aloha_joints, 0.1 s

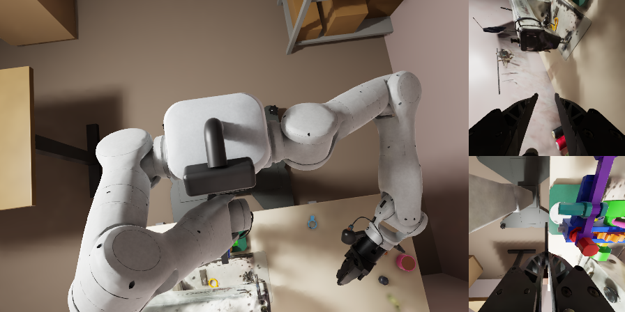R joints 49 -98 -41 -136 137 41 -14, 161 -70 136, 2 -26 -96, 100 1 2, 4. L joints -34 28 48 -115 32 -36 -12, 387 290 216, 68 -60 -43, -27 34 -90, 36. Camera 113 18 1047, -16 2 -99, 14 99 0
[-0.589, 0.482, 0.833, -2.015, 0.556, -0.635, -0.205, 0.43, 0.858, -1.703, -0.712, -2.382, 2.384, 0.712, -0.244, 0.05]

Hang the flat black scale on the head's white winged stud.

[-0.504, 0.488, 0.784, -1.975, 0.319, -0.505, -0.375, 0.44, 0.871, -1.707, -0.728, -2.369, 2.363, 0.709, -0.219, 0.00]
